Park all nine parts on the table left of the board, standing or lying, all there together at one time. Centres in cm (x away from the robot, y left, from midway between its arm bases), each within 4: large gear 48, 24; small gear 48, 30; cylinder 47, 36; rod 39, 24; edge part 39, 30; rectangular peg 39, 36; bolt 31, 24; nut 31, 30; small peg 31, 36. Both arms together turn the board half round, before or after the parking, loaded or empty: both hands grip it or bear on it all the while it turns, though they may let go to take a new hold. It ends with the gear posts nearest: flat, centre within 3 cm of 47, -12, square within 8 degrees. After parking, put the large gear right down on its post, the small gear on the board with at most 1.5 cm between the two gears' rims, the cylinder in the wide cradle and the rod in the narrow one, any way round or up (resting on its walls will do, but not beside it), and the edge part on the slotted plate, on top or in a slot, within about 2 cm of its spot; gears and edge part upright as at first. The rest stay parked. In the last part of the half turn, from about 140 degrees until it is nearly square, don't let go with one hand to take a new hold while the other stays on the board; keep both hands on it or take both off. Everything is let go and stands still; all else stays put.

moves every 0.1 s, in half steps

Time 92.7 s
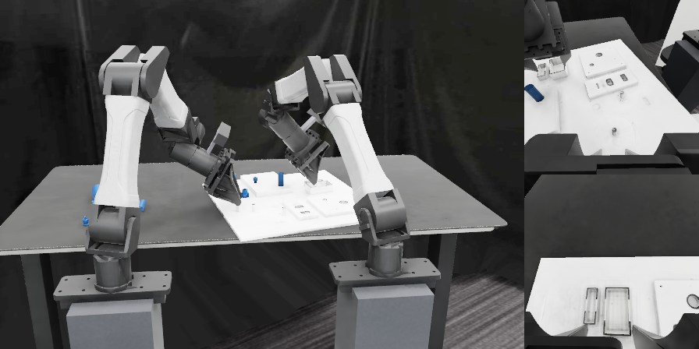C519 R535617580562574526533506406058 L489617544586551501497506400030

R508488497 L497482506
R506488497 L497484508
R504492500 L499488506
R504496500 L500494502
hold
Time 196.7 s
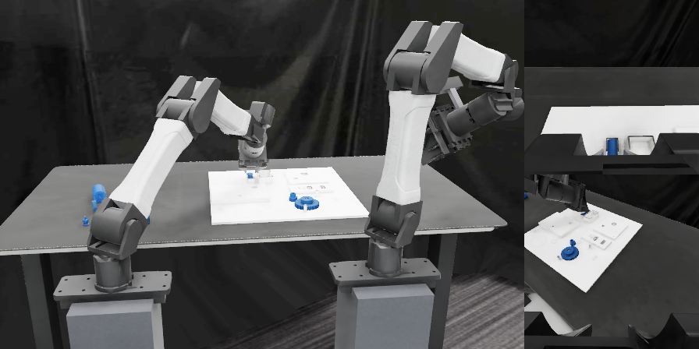C519 R597589531448558563576499565048 L493618604491551586599500511026

L500482498502500502500
L502454504510500499500
L507426509518500496500
L482402500524500494500
L457384488528498495500
L413390468526496498526
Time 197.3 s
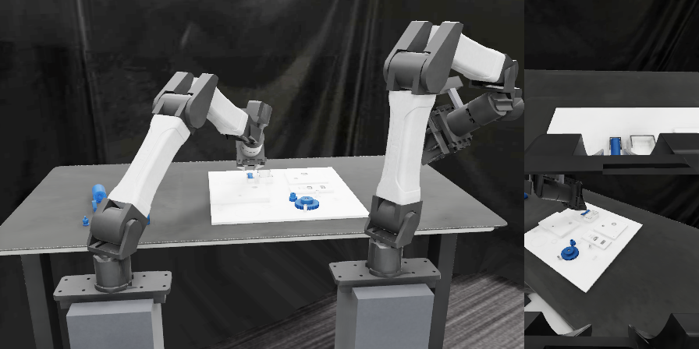C519 R597589531448558563576499565048 L491615602491547588599499511032

L384394466528494497526
L364412460526492498515
L361430456522494500500
L369442452520496502500
L377446449520498504500
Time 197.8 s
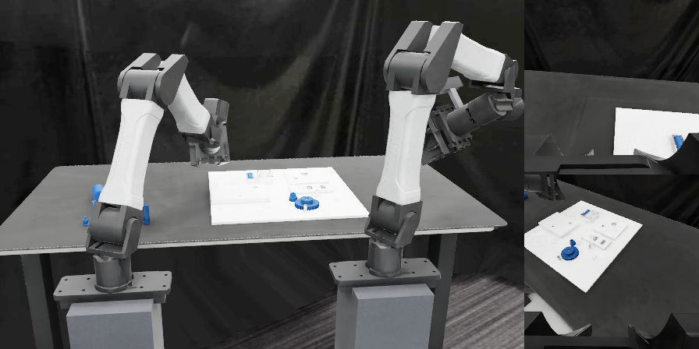C519 R597589531448558563576499565048 L461609592482541589598498520053

L381444451520500504500
L381444451520500504500
L379444451520500504500
L379446449521500506500
L381450447519502506500
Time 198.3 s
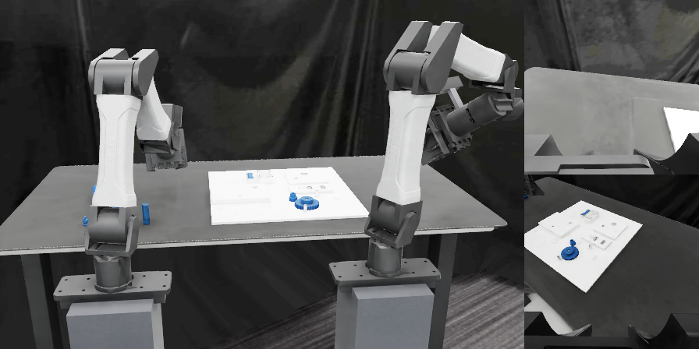C519 R597589531448558563576499565048 L433608580476536590596498527053

L381454447517502509500
L383456446517502509500
L383460446515504511500
L388478444509502509500
L392496441503502508500
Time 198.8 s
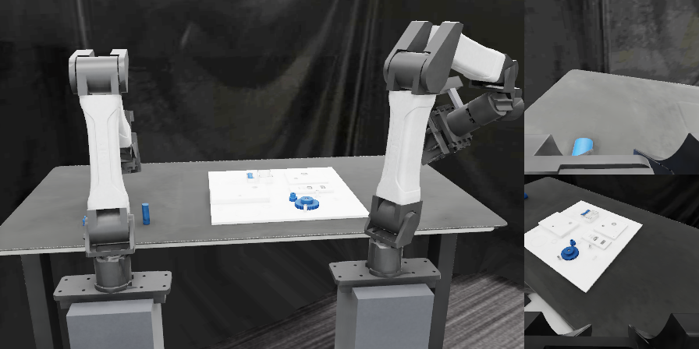C519 R597589531448558563576499565048 L405608569468532589594498534053

L425516451494502505500
L454530458488502501500
L490518477492506501500
L509516485492508501500
L515516487492508501500
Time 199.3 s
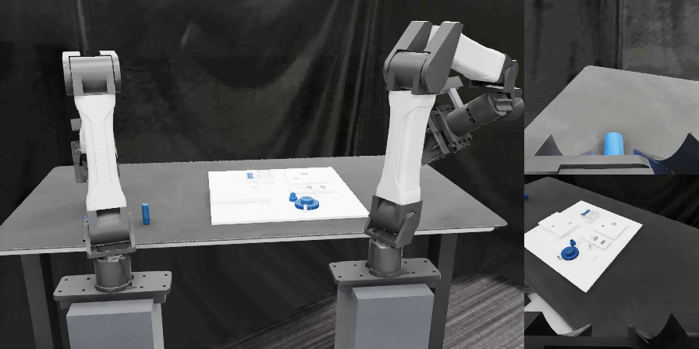C519 R597589531448558563576499565048 L395610564467534588593499536053

L513516487492506501500
L511516485492504501500
L509516485492504501500
L509514487492504501500
L507508491494502501500
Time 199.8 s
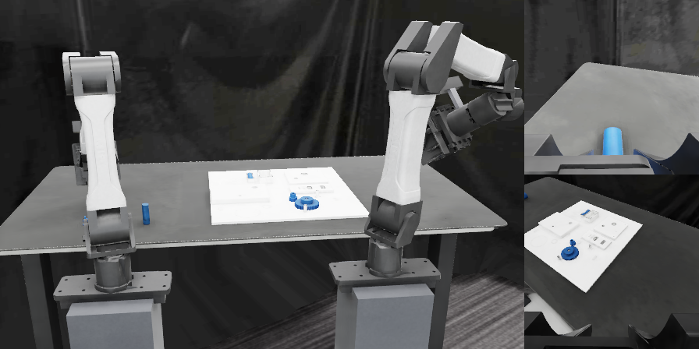C519 R597589531448558563576499565048 L396612563468536588594500534053

L505502493
L502500496
L500496496
L498492500
L498490500
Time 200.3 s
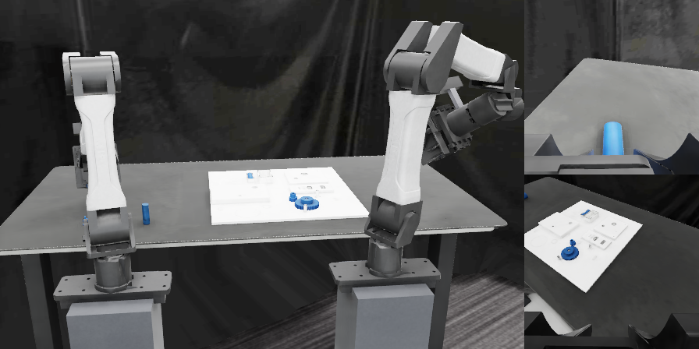C519 R597589531448558563576499565048 L396613562468538587594500534053

L498488502
L498490502
L498492502
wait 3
L493504517
L489508531
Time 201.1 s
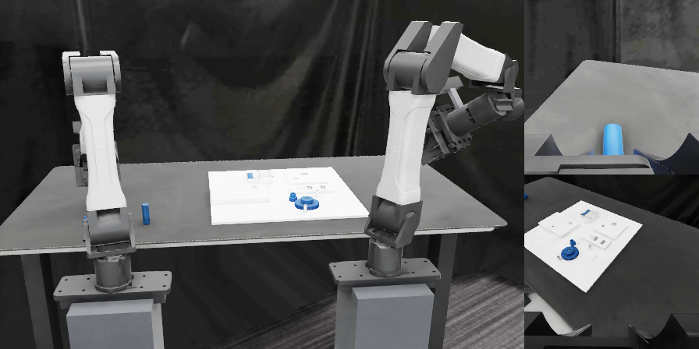C519 R597589531448558563576499565048 L396612562468537587594500534053

L483518552
L476528570
L483544554494500499500
L491552529492500497500
L497546510492500497500
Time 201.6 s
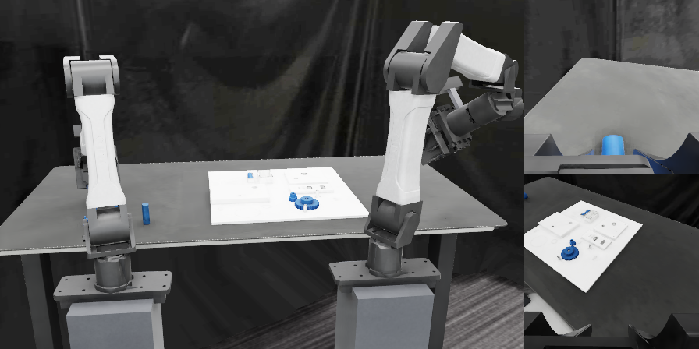C519 R597589531448558563576499565048 L394616569468539586594500534053

L501542506492500497500
L499530506
L499522508
L499522508
L499522508
L499522508
L499522508
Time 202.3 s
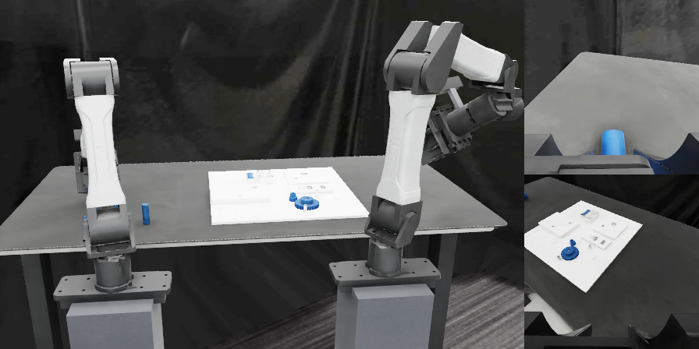C519 R597589531448558563576499565048 L394620569469542585594500534053

L499516508
L499504508
L499494508
L499496506
hold
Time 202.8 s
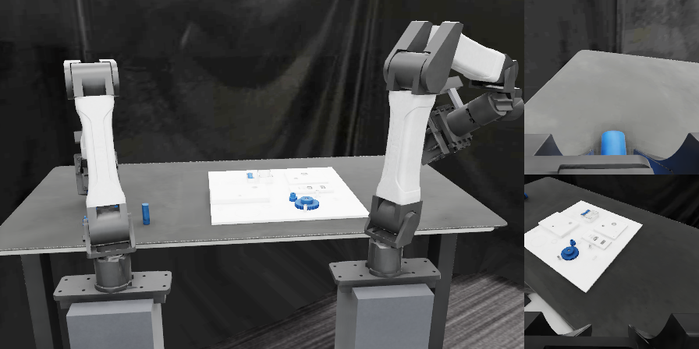C519 R597589531448558563576499565048 L393621570469542585594500534053

hold
hold
hold
hold
hold
L502500500500500500467
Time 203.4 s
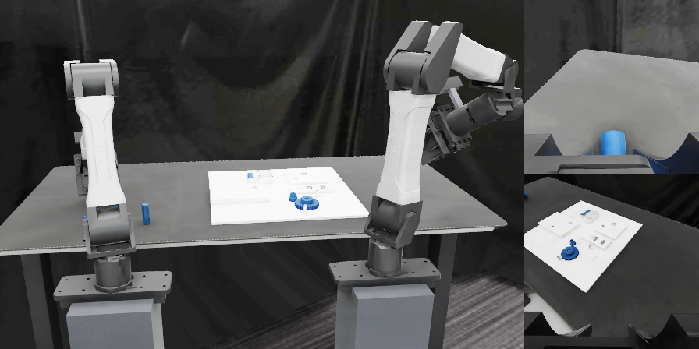C519 R597589531448558563576499565048 L393622570469543585594500534053

L502500500500500500467
L502500498500500500481
L500500498500500500490
L500500498500500500491
L500500498500500500491
L500484498504500502490
L498468498508500503490
L502432498514498505490
L508396499523496508490
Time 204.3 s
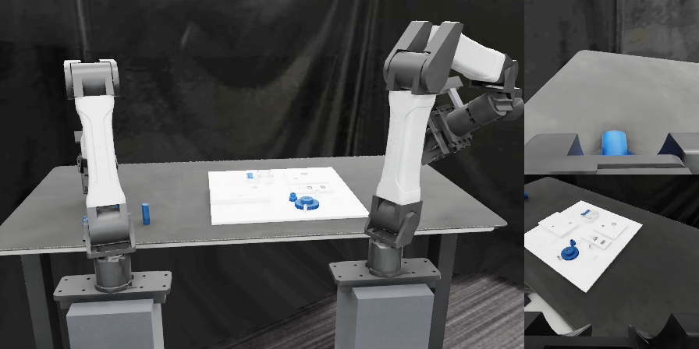C519 R597589531448558563576499565048 L394620570469541586594500534030

L543394508523496508490
L574412517519496506490
L606456522508498501490
L616484522500498498490
L613490524498494498490
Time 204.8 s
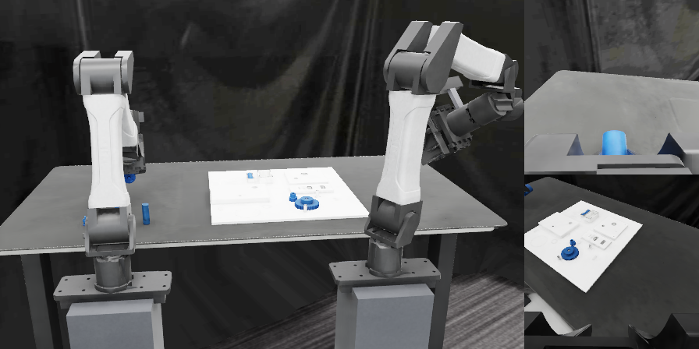C519 R597589531448558563576499565048 L415610576474535590596502527030

L605484531500492498490
L604482539502492498490
L606492539500494498490
L606504535496494498490
L607508532494494499490
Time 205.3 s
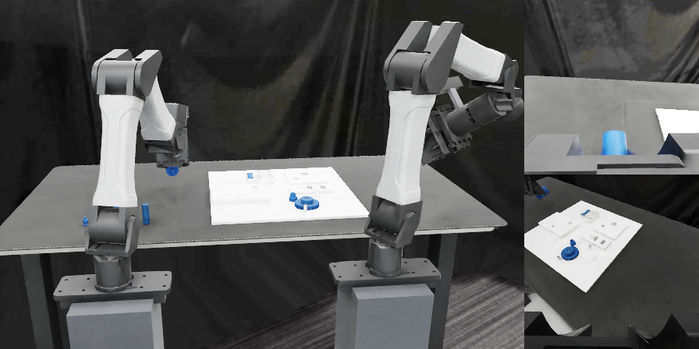C519 R597589531448558563576499565048 L440607584480534592598502521030

L607506532494494499490
L608502534494494499490
L608504534494496499490
L607506532494496499490
L607508530492496501490
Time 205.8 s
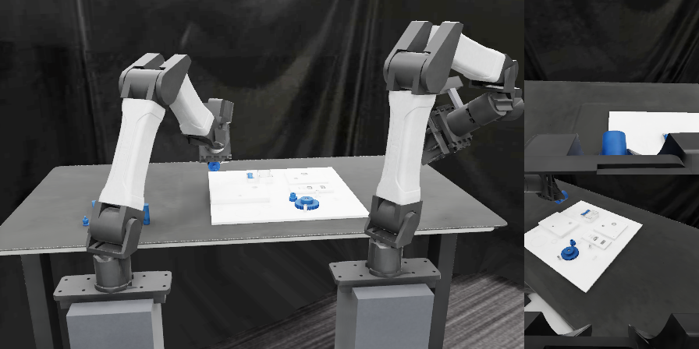C519 R597589531448558563576499565048 L470607593486536592599502515030

L607510530492496501490
L609510530492498501490
L609510530492498501490
L603518531492498501490
L599526533492498499490
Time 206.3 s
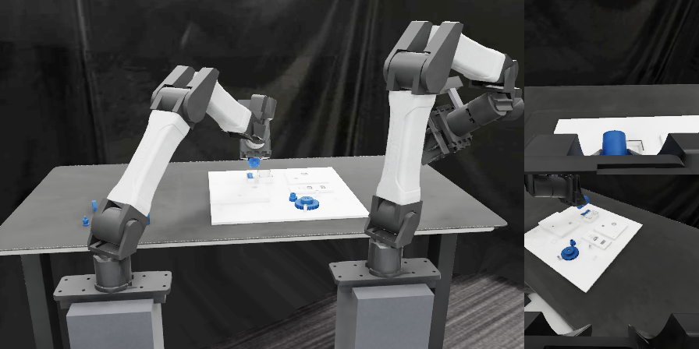C519 R597589531448558563576499565048 L498607602492538592600501509030

L560538523492496499490
L525546514494494499490
L494538503494492501490
L484522503496492500490
L485504507500492500490
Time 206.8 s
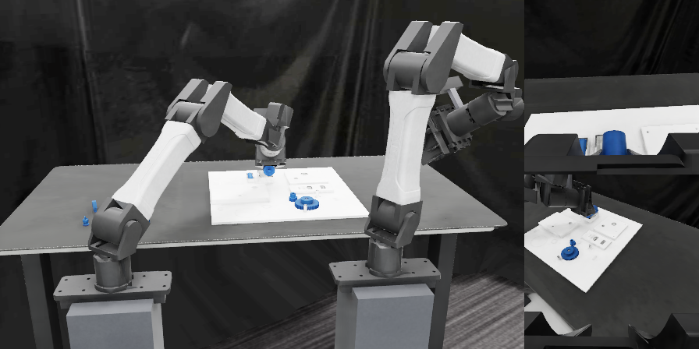C519 R597589531448558563576499565048 L506614603494542591600501506030

L487492509502492498490
L487492509504492498490
L485494509504492498490
L487498507502492498490
L489498507502494500490
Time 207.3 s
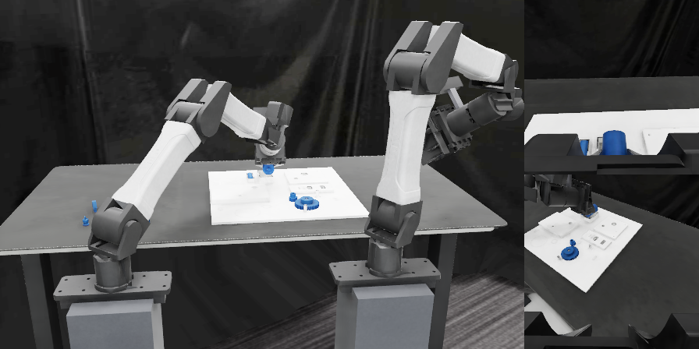C519 R597589531448558563576499565048 L505613603492541591600501508030

L490498505
L494502501
hold
hold
L502504498
L502504498
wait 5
L502508500
L502516500498500498490
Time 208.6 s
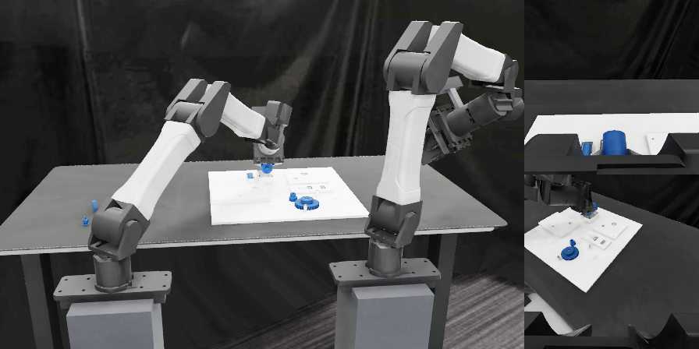C519 R597589531448558563576499565048 L504612604490540591599501510030

L502524500
L504528500496500498490
L502526500
L502522502496502498490
L502510502498502498516
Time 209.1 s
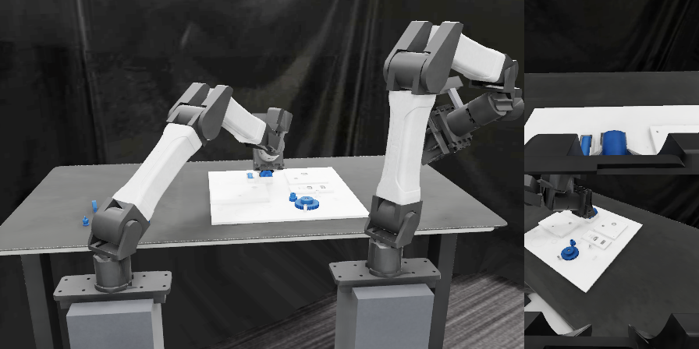C519 R597589531448558563576499565048 L504618603490543590599502511031

L504502504500502496516
L504498504500502496513
L504498504
L504498504
L504498504
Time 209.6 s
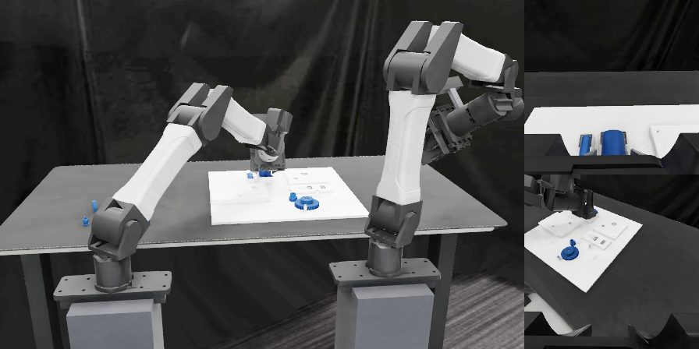C519 R597589531448558563576499565048 L504618603489543590599502511045

L504498504
L504482502502502498500
L504468502504502500500
L504450504508502499500
L507432505512502499500
L507404505520502496500
L507378507529502491500
L474370484531500491487
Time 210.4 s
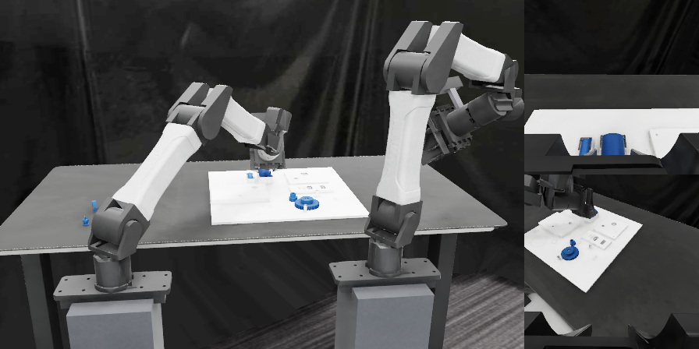C519 R597589531448558563576499565048 L503616604490540591599500511040

L442368459529500491487
L406386438526498494500
L386402436524498496505
L379422433520498496500
L381436430516500499500
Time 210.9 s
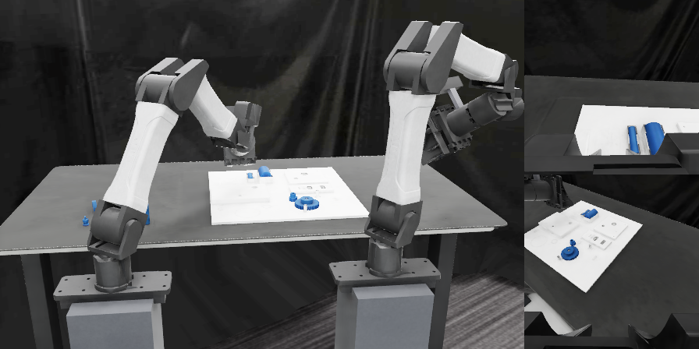C519 R597589531448558563576499565048 L482608589486536592599498515032

L389442428514502499500
L391444424514504501500
L391444424514504501500
L391448424514504503500
L391454424512506503500
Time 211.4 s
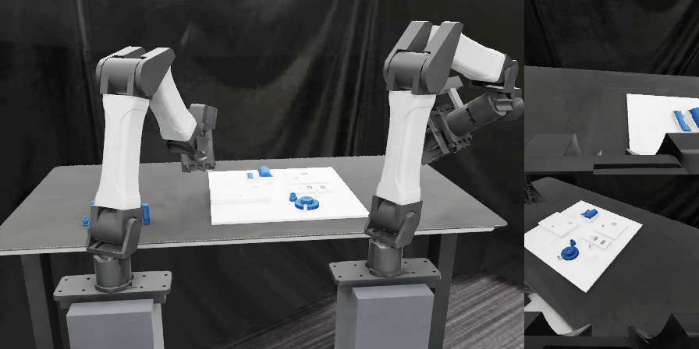C519 R597589531448558563576499565048 L458607574483536592598498519032

L392462421511508505500
L394474415505508506500
L395486409501510506500
L397488409501510506500
L400490411503512506500
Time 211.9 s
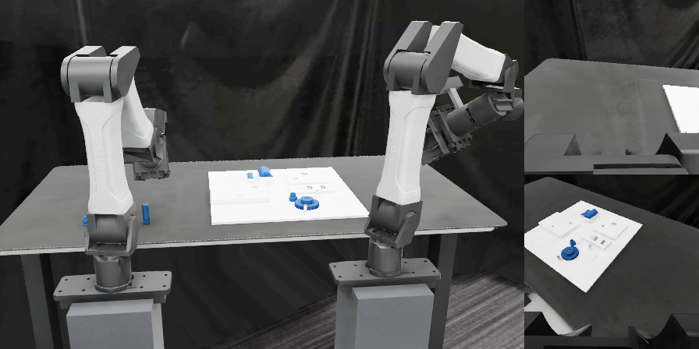C519 R597589531448558563576499565048 L429607555479538590597498524032

L406508418496510504500
L413528426490508503500
L443540447486506503500
L468546459484506501500
L498532474488508503500
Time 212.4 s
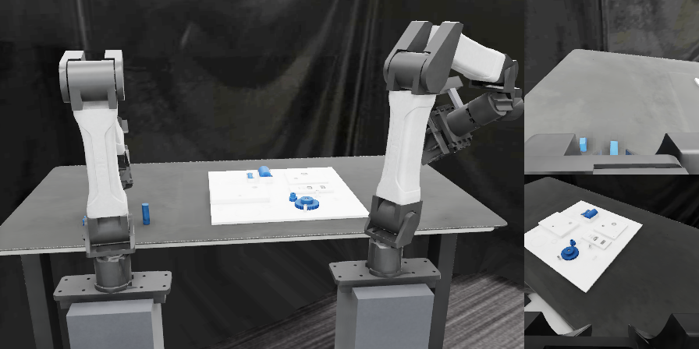C519 R597589531448558563576499565048 L411611545475542587596498528032

L508528481490510503500
L508520481492508505500
L506518481492506505500
L506516481492506505500
L506516481492504505500
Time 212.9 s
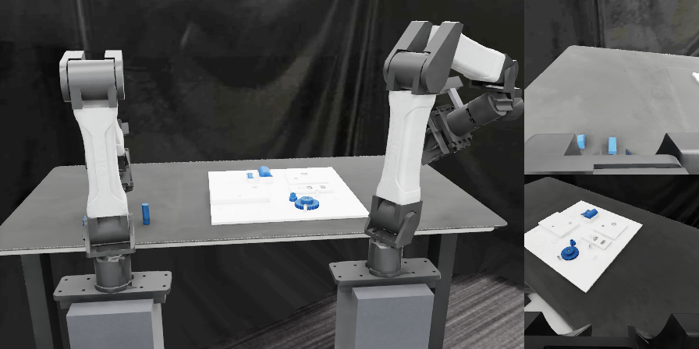C519 R597589531448558563576499565048 L412612544477544587597499526032

L505512486494504503500
L505504489
L504498496
L502494498
L500492500
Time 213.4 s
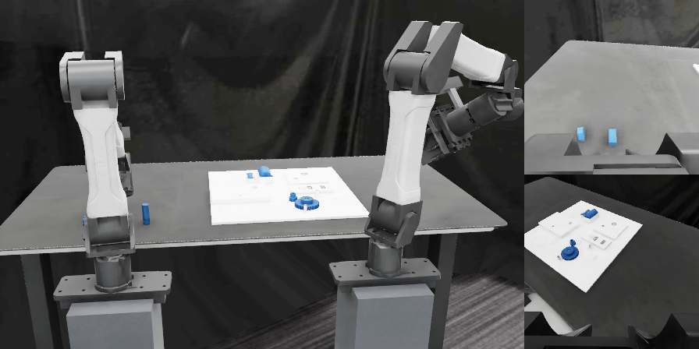C519 R597589531448558563576499565048 L413614542478546586597500524032

L500492502
L500496502
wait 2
L497502516
L495506531498502500500
L489512551496504498500
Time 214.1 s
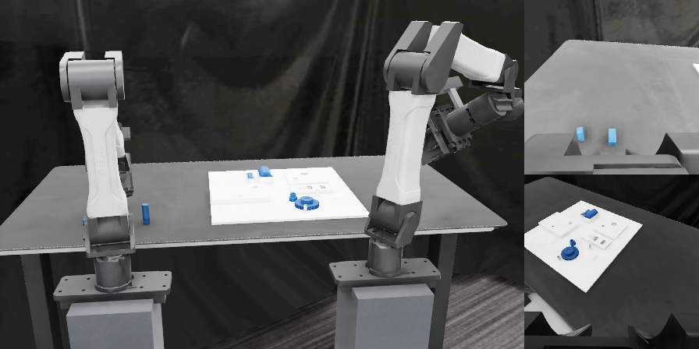C519 R597589531448558563576499565048 L413615542478547586597500524032

L481512574496504498500
L482514564496504498500
L486522539494502499500
L493526515494500499500
L497524506494500499500
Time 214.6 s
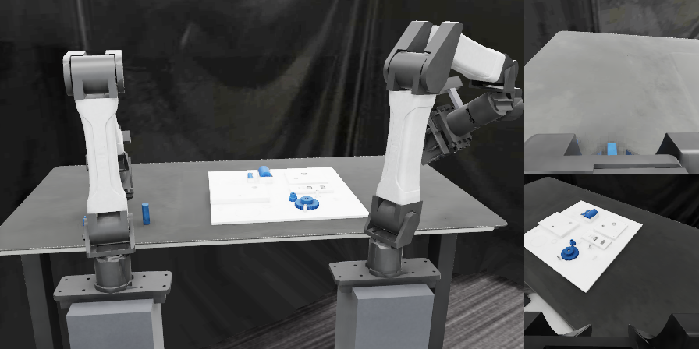C519 R597589531448558563576499565048 L411620549481552583597500522032

L495512511
L495506511
L495506511
L495506511
L495506511
L495506511
L493500513
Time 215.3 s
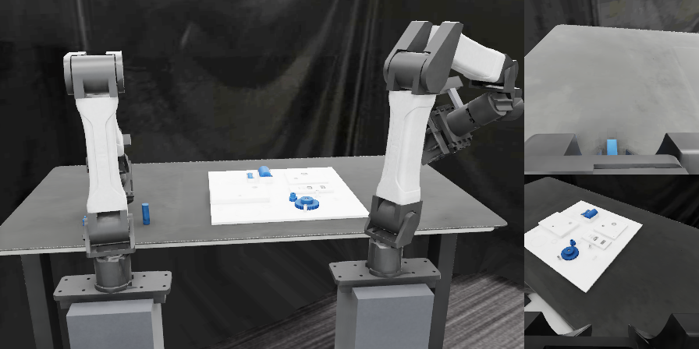C519 R597589531448558563576499565048 L411623549482555582597500522032

L493492515
L495488512
L499494506
L500498502
hold
hold
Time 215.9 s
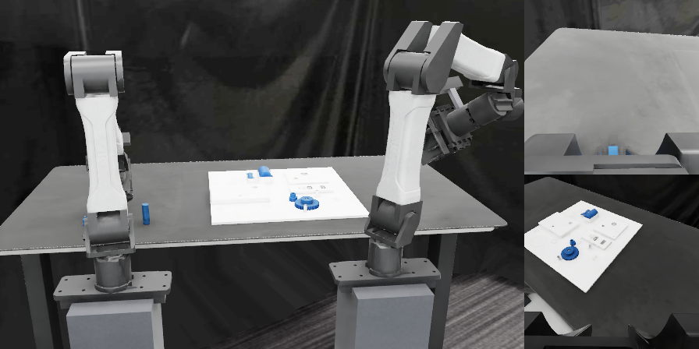C519 R597589531448558563576499565048 L411621550481553582597500522032

L500500500500500502468
L500500500500500502468
L500500500500500502482
L500500500500500500492
L500500500500500500492
L500500500500498500492
L500482500506498501492
L500466500510498503492
L506430501520498504492
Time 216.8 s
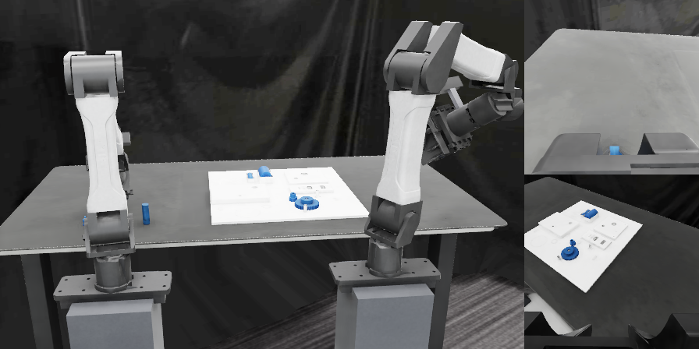C519 R597589531448558563576499565048 L410621551481553583598500522009

L514396501529500505492
L555408509526506504492
L593448510514512501492
L628496513498518498492
L634512514494518497492
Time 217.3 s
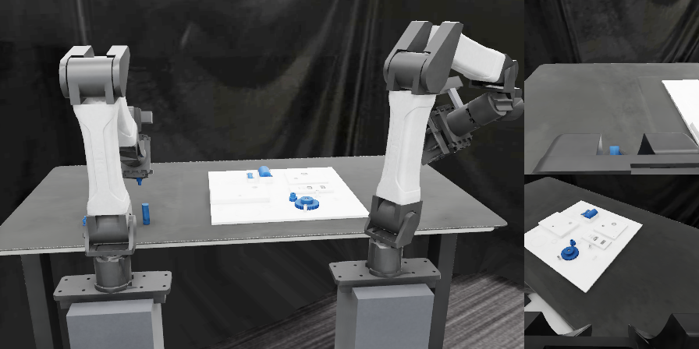C519 R597589531448558563576499565048 L428606556492539592600502508009

L628510518492516497492
L625508527492514497492
L623504529492514497492
L625506529492516497492
L625510525490516497492
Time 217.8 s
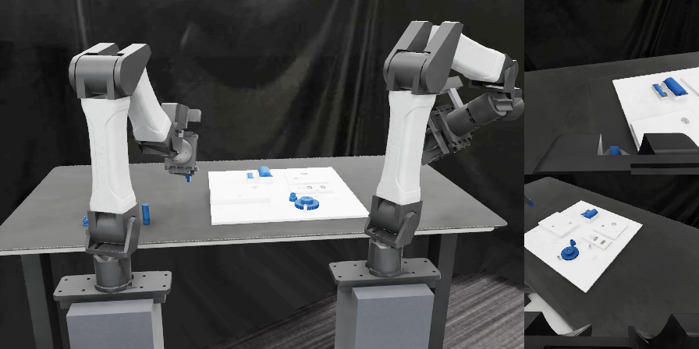C519 R597589531448558563576499565048 L455606562509541591599502490009

L627512525490518499492
L627512523490518499492
L627512525490518501492
L627514525488518501492
L627514523488520501492
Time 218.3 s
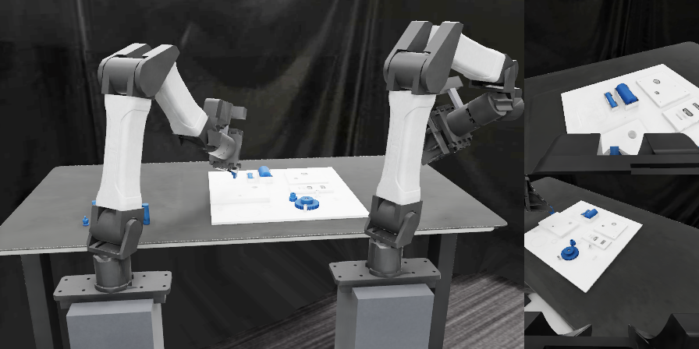C519 R597589531448558563576499565048 L487606570528543586595502469009

L626516521486520503492
L628518518486522503492
L632522516484524505492
L632526512484526505492
L632526512485528507492
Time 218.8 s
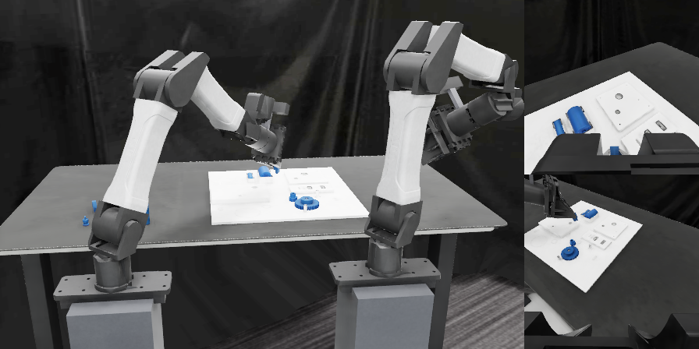C519 R597589531448558563576499565048 L515605578540544580589501454009

L631528510485530507492
L623536511485528507492
L613548510485526509492
L572566501485518509492
L536580495483510512492
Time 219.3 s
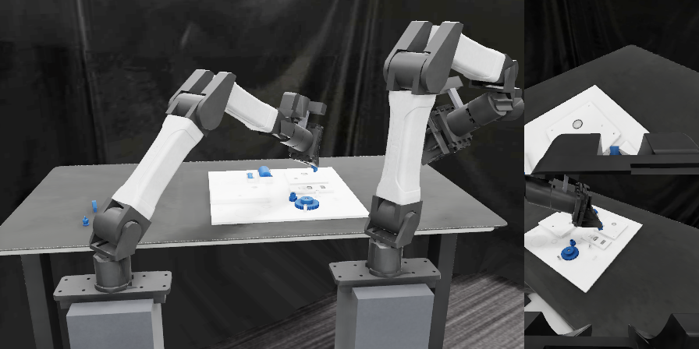C519 R597589531448558563576499565048 L539608585552546573581500442009

L505580486483504512492
L501566488487502509492
L499540490491502507492
L499520492494502503492
L499510494
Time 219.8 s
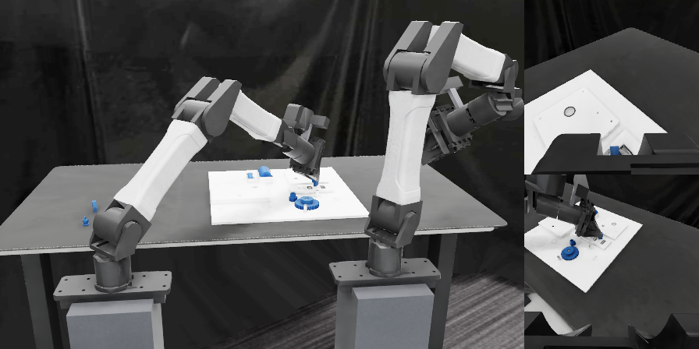C519 R597589531448558563576499565048 L539617584550551570581501441009

L501508494
L501510494
L501510494
L499510494
L500508496
L500508496
L500508498
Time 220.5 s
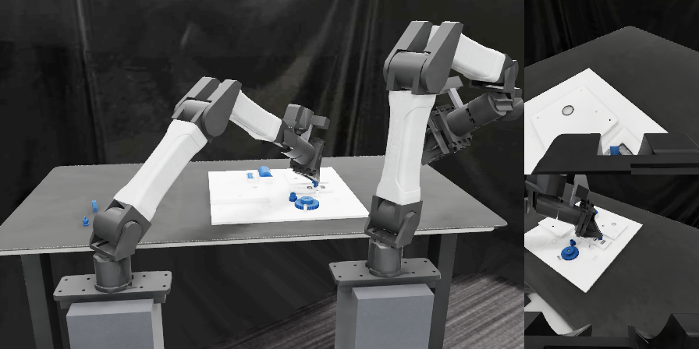C519 R597589531448558563576499565048 L539617583551552569580500441009

L500504498
L500504500
L498504500
L498504500
L500504498
L500504498
L500504498
L498504500
L498504498
L498504498
L500504498498500502522
L500504498498500502522
L498504500498500502520
hold
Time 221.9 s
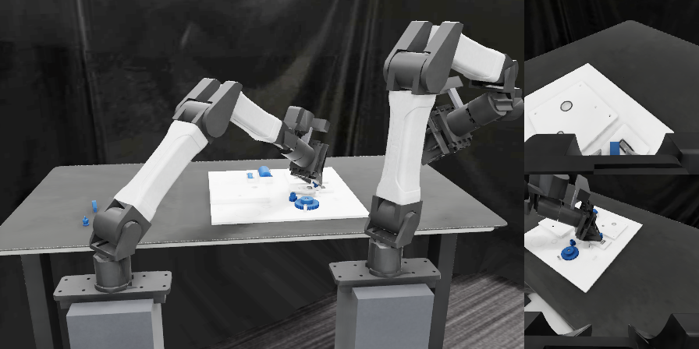C519 R597589531448558563576499565048 L539620582550555567580500440032

L502488504
L505482506
L505484506
L502488504
L502476502504500498500
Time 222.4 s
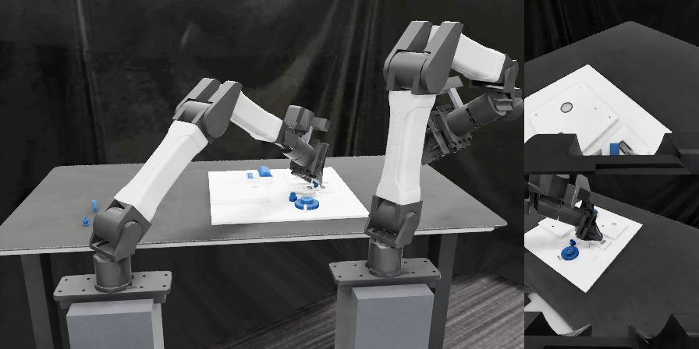C519 R597589531448558563576499565048 L539619583550554568580500440031

L500464502506500495500
L500450500508500495500
L498440500508500495500
L496428496506500495500
L493416493506500497500
L491374491508500495500
L491332493511498491500
L469320489515494489500
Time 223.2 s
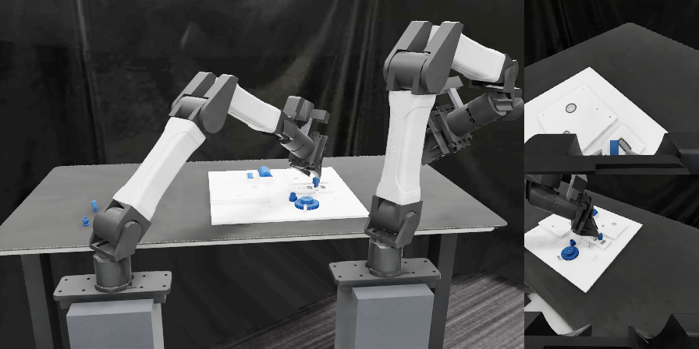C519 R597589531448558563576499565048 L538614581549556567580500440031

L450324482515490489500
L413370466509486493500
L379430451502482498500
L350488443491478507500
L342510444487474507500
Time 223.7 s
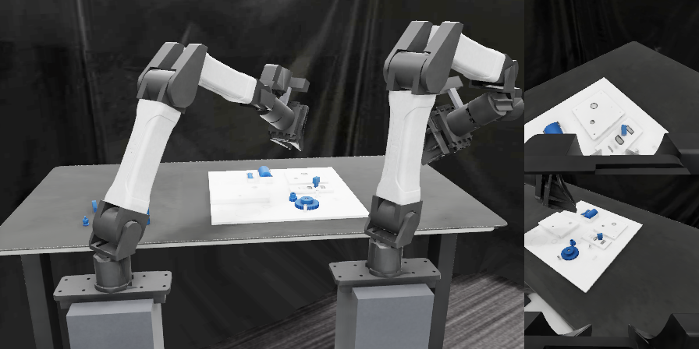C519 R597589531448558563576499565048 L521593572547553570583500444031

L348500443489474507500
L352486439490476505500
L354476437492476503500
L354480435492476503500
L353492429490476505500
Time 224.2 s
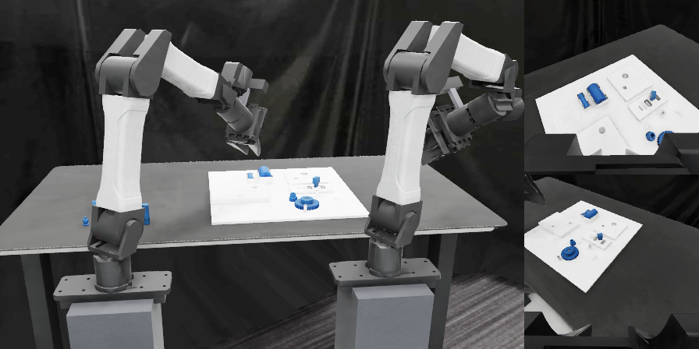C519 R597589531448558563576499565048 L493592562535560572590500456031

L355502425486478505500
L361506424486480505500
L365506428486482505500
L394502441492486503500
L424502455494492503500
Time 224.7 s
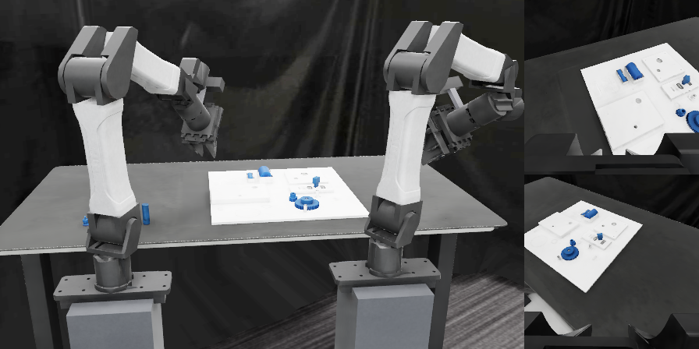C519 R597589531448558563576499565048 L469591553523564573595500470031

L461506465
L482510474
L492512475
L492510477
L492510477
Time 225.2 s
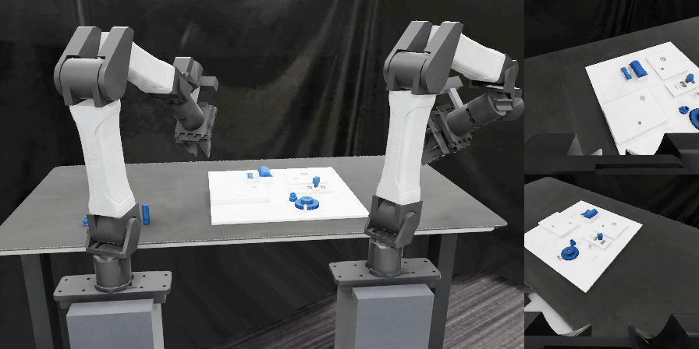C519 R597589531448558563576499565048 L465590551522565573596500472031

L490510479
L492506483
L495500492
L498498498
L498498500
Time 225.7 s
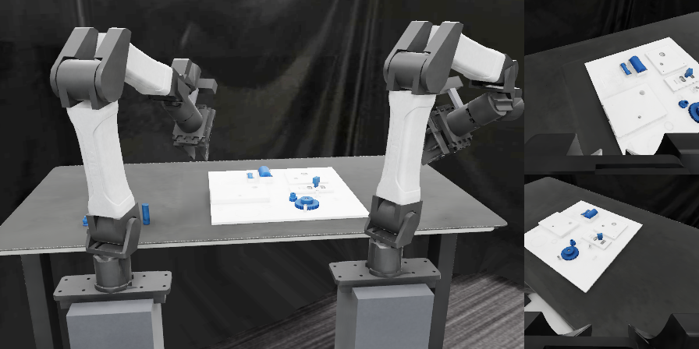C519 R597589531448558563576499565048 L464591549522566572596500470031

hold
hold
hold
hold
hold
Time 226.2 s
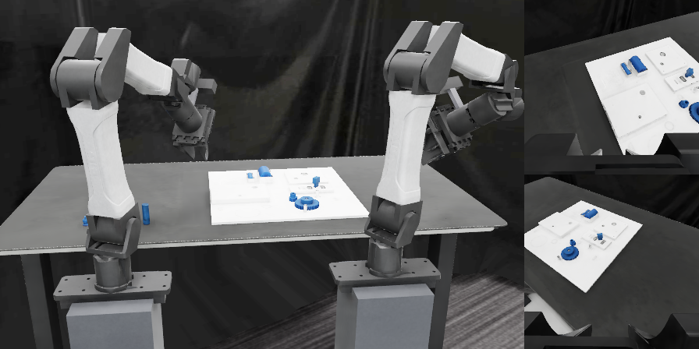C519 R597589531448558563576499565048 L464591549522566572596500471031

hold
hold
hold
hold
hold
